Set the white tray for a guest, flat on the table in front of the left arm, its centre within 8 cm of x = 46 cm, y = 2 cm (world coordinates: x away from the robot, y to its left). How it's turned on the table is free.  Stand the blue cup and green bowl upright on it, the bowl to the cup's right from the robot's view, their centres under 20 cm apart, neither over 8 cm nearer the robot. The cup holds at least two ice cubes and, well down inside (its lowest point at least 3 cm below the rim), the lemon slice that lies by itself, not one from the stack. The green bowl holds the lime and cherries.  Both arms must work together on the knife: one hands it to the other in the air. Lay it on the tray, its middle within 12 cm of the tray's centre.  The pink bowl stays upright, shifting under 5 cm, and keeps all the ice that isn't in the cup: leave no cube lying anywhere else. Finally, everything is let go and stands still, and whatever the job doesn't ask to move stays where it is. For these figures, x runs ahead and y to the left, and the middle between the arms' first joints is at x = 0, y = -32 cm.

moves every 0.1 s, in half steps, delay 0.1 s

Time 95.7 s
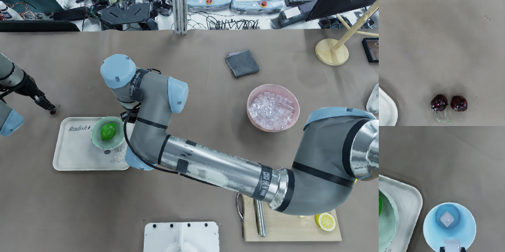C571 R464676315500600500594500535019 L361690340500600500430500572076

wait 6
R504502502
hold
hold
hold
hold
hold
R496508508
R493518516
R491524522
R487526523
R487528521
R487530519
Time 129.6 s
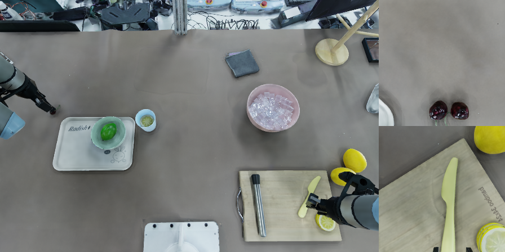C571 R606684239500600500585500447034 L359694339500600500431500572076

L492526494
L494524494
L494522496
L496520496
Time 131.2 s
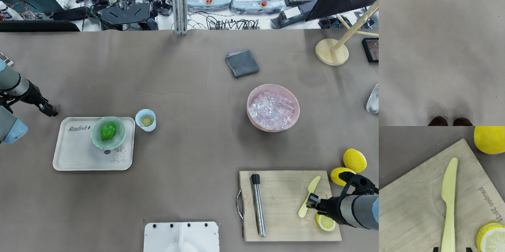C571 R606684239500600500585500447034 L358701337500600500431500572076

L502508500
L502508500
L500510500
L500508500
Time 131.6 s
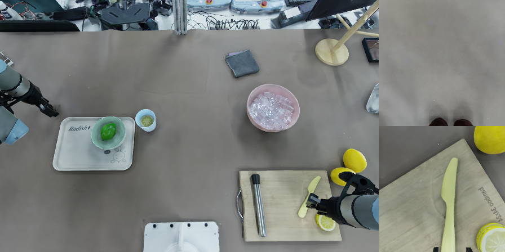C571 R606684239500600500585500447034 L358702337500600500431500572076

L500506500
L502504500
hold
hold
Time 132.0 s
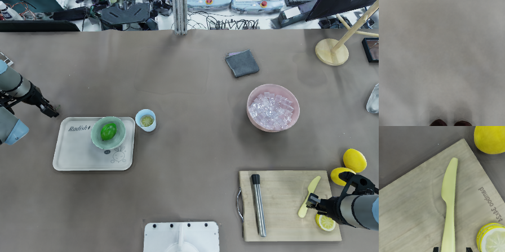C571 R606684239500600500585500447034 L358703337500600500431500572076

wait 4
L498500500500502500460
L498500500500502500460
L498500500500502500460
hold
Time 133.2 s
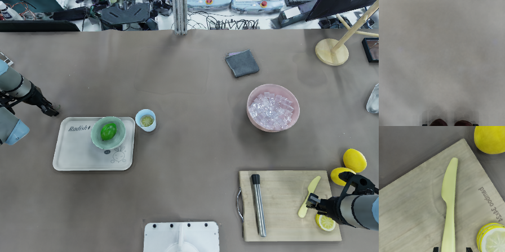C571 R606684239500600500585500447034 L358703337500600500432500573056

L547426480504480502490
L580408468510466503490
L610398456514450505490
L633394445516442505490
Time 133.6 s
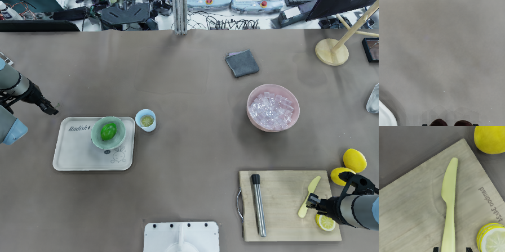C571 R606684239500600500585500447034 L362696336499600502427498568056

L607418453514454505490
L613416452514450503490
L619414448516448505490
L633406443516444505490
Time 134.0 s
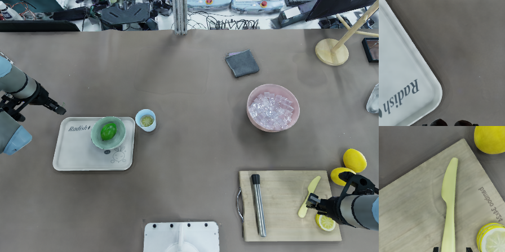C571 R606684239500600500585500447034 L377684330496600508414493551056

L643398437518438505490
L613420452514452503490
L604426455514456503490
L594432459512460503490
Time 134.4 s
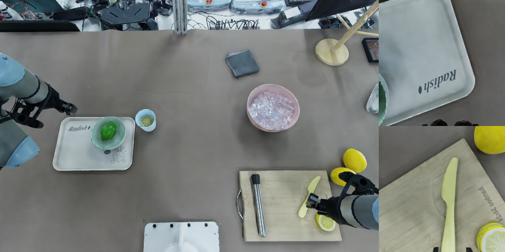C571 R606684239500600500585500447034 L392674323492599513405488529056

L572448470510470503490
L549464479506480500490
L529478487504488500490
L516488493502494500490
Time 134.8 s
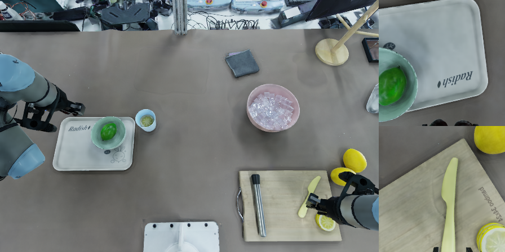C571 R606684239500600500585500447034 L401667320489598516402487516056

L508494496
L506496498
L504498498
hold
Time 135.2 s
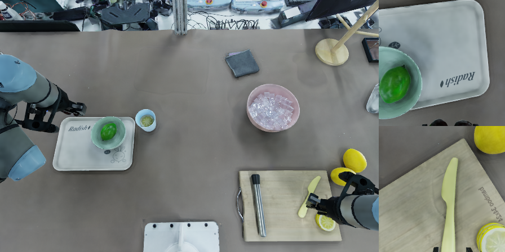C571 R606684239500600500585500447034 L402666319489598516402486514056

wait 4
L500502500
L502504500500494500490
L506510500500486502490
L512514499502476502490
L518520497502464504490
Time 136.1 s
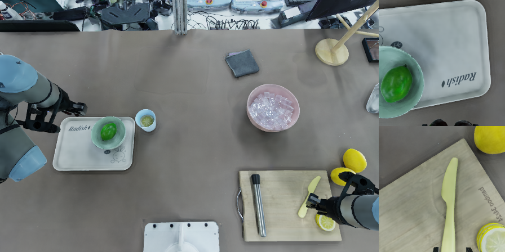C571 R606684239500600500585500447034 L403666319488598516402486512056

L524524495504456504490
L530528494506446506490
L536532492508438506490
L541534490510432509490
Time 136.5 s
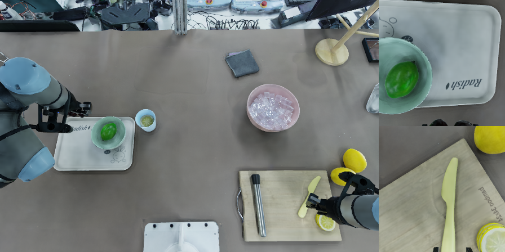C571 R606684239500600500585500447034 L406669318484598515401485495056

L545536488512426509490
L549536485513422511490
L551534483515420511490
L553532479517418511490
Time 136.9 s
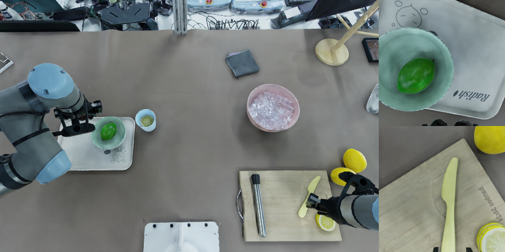C571 R606684239500600500585500447034 L411673317476596513408482465056

L555530475521418511490
L555528473523420513490
L556524471525422513490
L556520471527424513490
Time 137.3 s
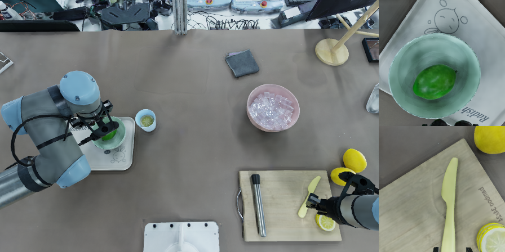C571 R606684239500600500585500447034 L418677314468594511426483435056

L554518471527428513490
L552514471529432512490
L550512471527438511490
L546508472528444509490
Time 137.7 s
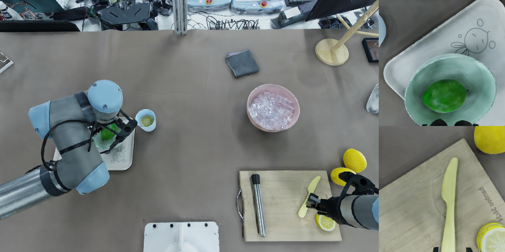C571 R606684239500600500585500447034 L424679311459591511450488414056

L539506474524452509490
L533504478522460507490
L527502481518468507490
L521502487514476505490
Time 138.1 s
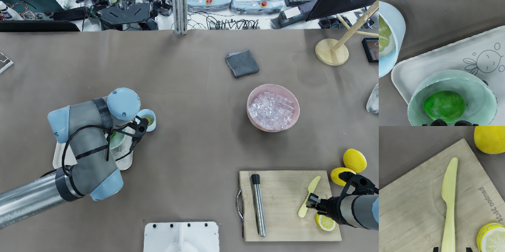C571 R606684239500600500585500447034 L429680308454588511470496405056

L512502493508484504490
L506500496504490502490
L502500498
hold
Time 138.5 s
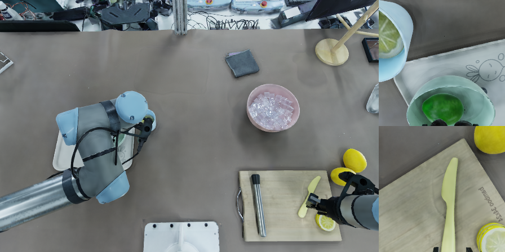C571 R606684239500600500585500447034 L431680307451587511477499403056

hold
hold
hold
L500510498
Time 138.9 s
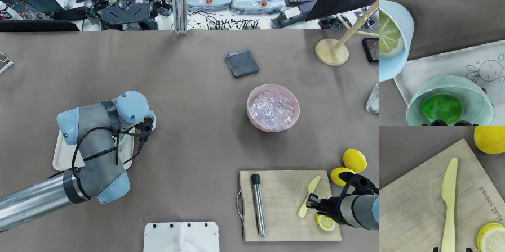C571 R606684239500600500585500447034 L431680307451587510478500402056

L500518496
L500524496
L500528494
L498528496
L498526496
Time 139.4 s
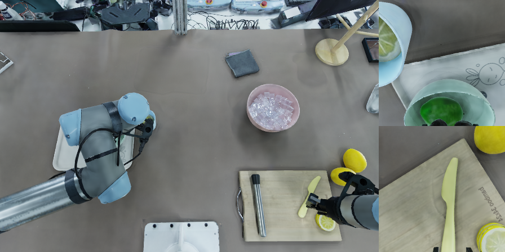C571 R606684239500600500585500447034 L432683306451587510479499402056

L498526498
L498524498
L498522498
L498520498
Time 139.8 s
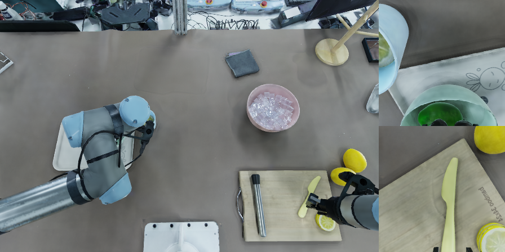C571 R606684239500600500585500447034 L432685306451587510479499402056

L498518500
L498516500
L498514500
L498512500
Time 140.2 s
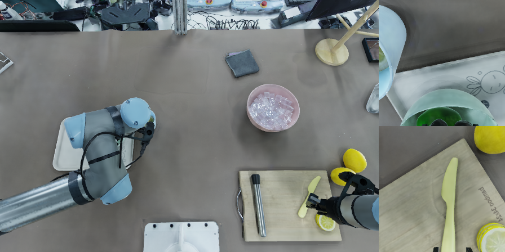C571 R606684239500600500585500447034 L432688306451587510479499402056

L498512500
L498510500
L498510500
L498510500
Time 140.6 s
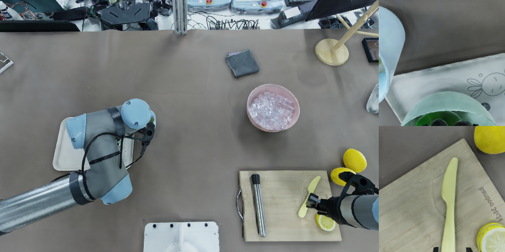C571 R606684239500600500585500447034 L432689305451587510479499402056

L498510500
L498510500
L498510500
L498510500
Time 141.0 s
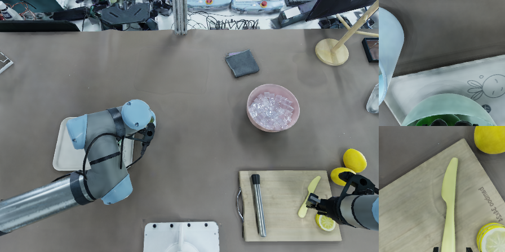C571 R606684239500600500585500447034 L432690305451587510479499402056

L498510500
L498510502
L498510502
L498508502
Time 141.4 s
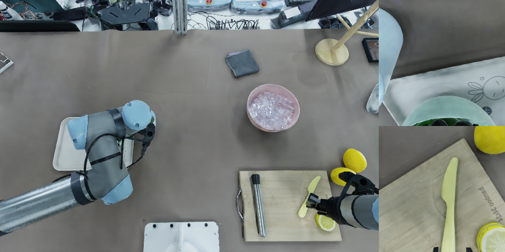C571 R606684239500600500585500447034 L431691305451587510479499402056

L500506500
hold
hold
hold
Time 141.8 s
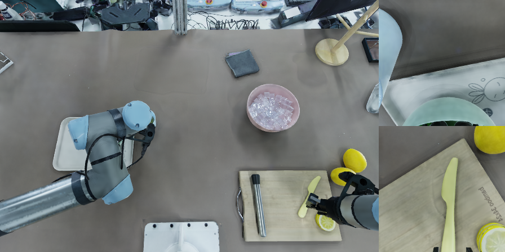C571 R606684239500600500585500447034 L431692305451587510479499402056

hold
L500500500500502500514
L498498500500502500508
L498498500500502500508
L498498500500500500508
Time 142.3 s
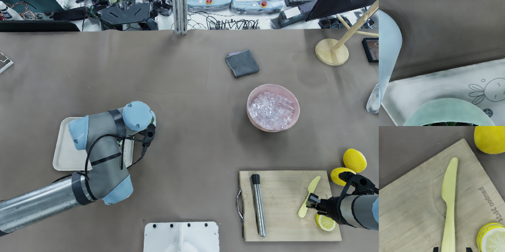C571 R606684239500600500585500447034 L431692305451587510478499402058

L502468500
L504440498
L515424491499494486500
L527418485497488472500
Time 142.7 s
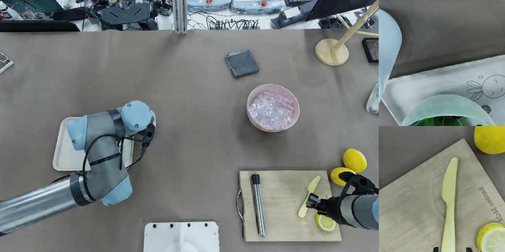C571 R606684239500600500585500447034 L431689305451587511478499402064

L539424478496484458500
L546432470495480450500
L552438469495478444500
L556440465495476440500
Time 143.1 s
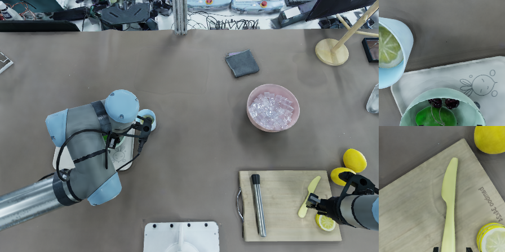C571 R606684239500600500585500447034 L436680303464593507483501401064

L558442465495476438500
L560442463493476438500
L560442463493476438500
L560442463493476438500
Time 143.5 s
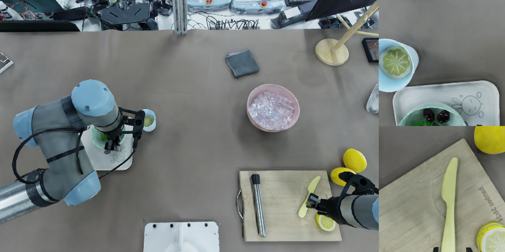C571 R606684239500600500585500447034 L443673298489599503494502400064

L560444465497478438495
L558446465501478438495
L558448465505478438490
L558450465507476438491
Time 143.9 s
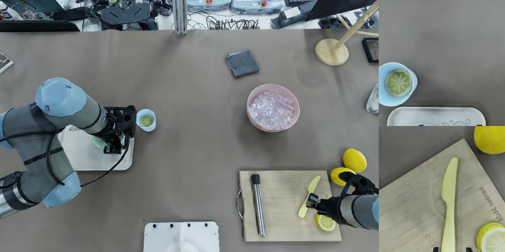C571 R606684239500600500585500447034 L450667294515599502503501400061

L558452465507476438491
L558452463507476438491
L558452465509484442491
L544464472508490456491
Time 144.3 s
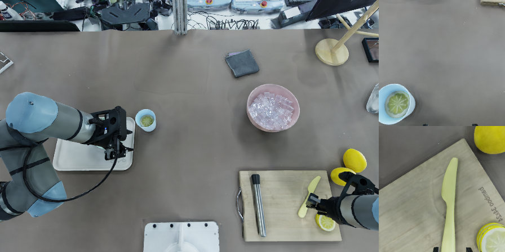C571 R606684239500600500585500447034 L457661290539592508514503401052

L529474481506494470495
L515486489503498484495
L506494494500498492500
hold
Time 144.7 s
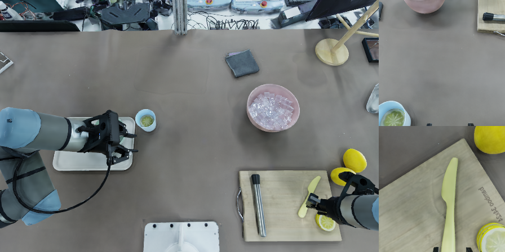C571 R606684239500600500585500447034 L461657287552585512517503401045

hold
hold
hold
hold
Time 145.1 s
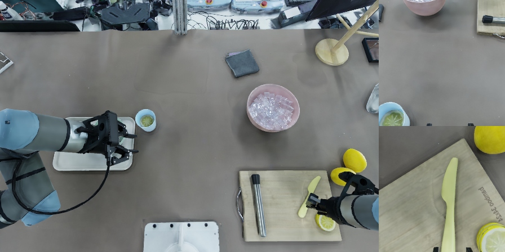C571 R606684239500600500585500447034 L462657287553584512517503402045

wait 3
R504510506
R507520512500502500500
R511528517
R509526516500504500500
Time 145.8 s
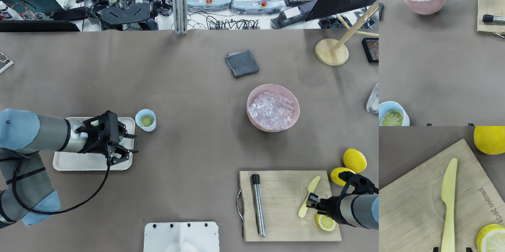C571 R607685240500600500585500447034 L461658287552584512518503402045

R509528516
R509526516
R507528516500504500500
R507526516
